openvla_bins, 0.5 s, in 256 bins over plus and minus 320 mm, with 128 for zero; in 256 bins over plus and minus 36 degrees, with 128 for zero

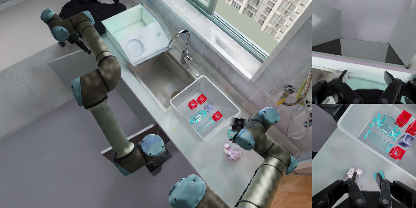R 418 170 1083, -13 38 91, 32 -86 41, 52. L -450 -354 1304, 37 34 86, -63 -59 50, 88. Camera 1928, 0 -42 -91

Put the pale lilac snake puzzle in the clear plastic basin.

134 153 137 134 148 192 148 128 128 128 128 128 128 255
